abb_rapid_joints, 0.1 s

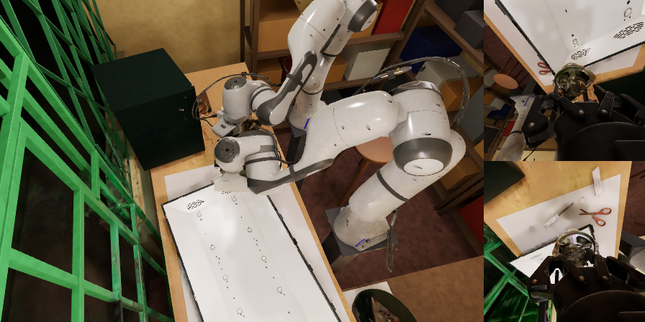R joints 144 12 -111 -139 31 140 -65, 413 -3 201, 5 20 -98, -97 26 0, 57. L joints -67 -6 44 -136 -28 131 99, 422 40 217, -13 -40 -91, 96 -26 -3, 89. Camera 522 613 1147, -11 -54 -84, -98 21 0
T_ROB_R: MoveAbsJ [144.4,12.5,-110.6,-139.1,30.8,139.6,-64.8], vmax, fine, tool0;
T_ROB_R: g_MoveTo 56.8;
T_ROB_L: MoveAbsJ [-67.3,-5.6,43.9,-136.4,-28.0,131.1,99.3], vmax, fine, tool0;
T_ROB_L: g_MoveTo 88.8;

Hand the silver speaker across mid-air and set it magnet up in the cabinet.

T_ROB_R: g_MoveTo 16.8;
T_ROB_L: MoveAbsJ [-68.6,-3.9,43.3,-138.0,-30.3,135.4,100.3], vmax, fine, tool0;
